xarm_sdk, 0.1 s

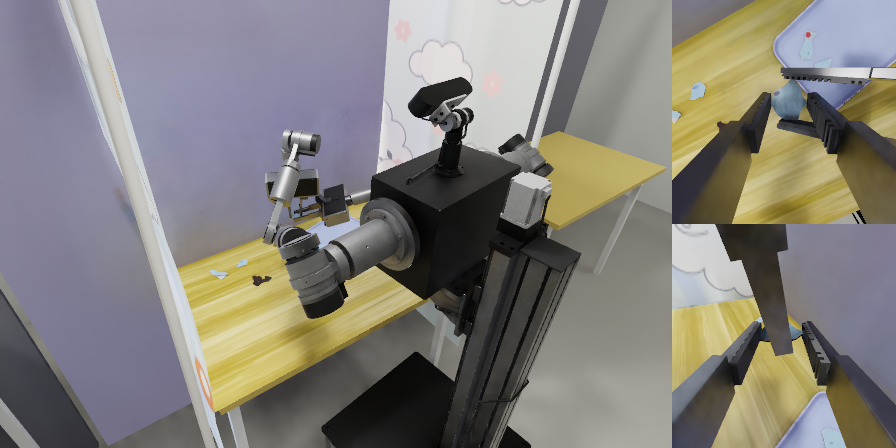R 509 54 195, 60 73 -32, 79 -61 9, 33. L 510 60 203, 19 -16 -97, -55 -84 3, 29. Camera -445 691 940, 63 -53 -56, -65 -76 0
right.set_servo_cartesian([509.1, 54.1, 195.0, 164.1, -70.8, 67.5])
right.set_gripper_position(309)
left.set_servo_cartesian([510.4, 60.2, 203.1, 178.3, -14.4, -32.6])
left.set_gripper_position(270)

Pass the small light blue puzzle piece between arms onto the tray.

right.set_servo_cartesian([509.1, 54.1, 195.0, 164.3, -70.8, 67.2])
right.set_gripper_position(236)
left.set_gripper_position(258)
